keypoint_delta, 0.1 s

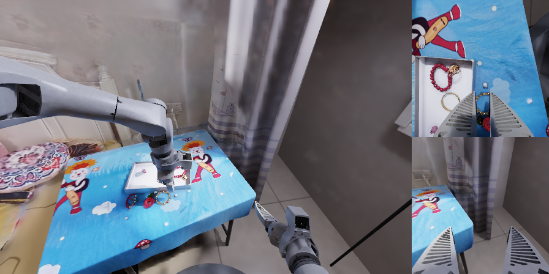R 253 565 342, 12 47 88, 99 0 -13, 119. L -145 598 456, -3 99 16, 15 16 -98, 29. Base. Camera 670, 0 59 81, 100 0 0

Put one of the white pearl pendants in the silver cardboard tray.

R500500500505500500496500501 L503499501501501494501500503 B500500500
